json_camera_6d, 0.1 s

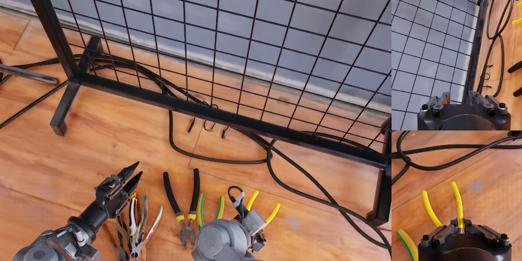R 158 245 1222, 37 8 93, 63 71 -31, 9. L -133 90 1102, 56 -63 53, 12 70 71, 34. Camera 1254, 0 -40 -92
{"right": {"position": [0.158, 0.245, 1.222], "rotation": [0.685, -0.697, -0.212, 0.629, 0.713, -0.309], "gripper": 0.009}, "left": {"position": [-0.133, 0.090, 1.102], "rotation": [0.820, 0.333, -0.465, 0.117, 0.699, 0.706], "gripper": 0.034}}

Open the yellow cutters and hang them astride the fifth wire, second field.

{"right": {"position": [0.151, 0.224, 1.194], "rotation": [0.658, -0.728, -0.195, 0.675, 0.684, -0.277], "gripper": 0.000}, "left": {"position": [-0.129, 0.091, 1.102], "rotation": [0.817, 0.385, -0.429, 0.074, 0.668, 0.741], "gripper": 0.032}}
